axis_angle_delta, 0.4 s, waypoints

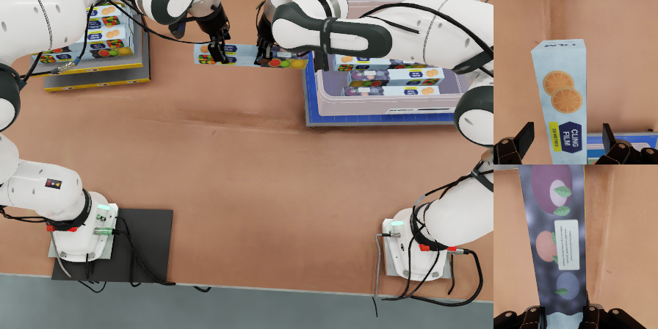R 439 -2 285, -1 27 -96, -100 -3 0, 37. L 437 88 308, 0 -25 -97, 100 0 0, 80. Camera -196 -1 1142, 33 1 -94, 5 -100 0

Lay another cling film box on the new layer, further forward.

right position: 0.9 1.8 -0.4; rotation: -0.87 -0.02 -0.49 1.1; gripper: 0.0
left position: 1.2 -2.8 -1.7; rotation: -0.12 -0.17 0.98 1.0
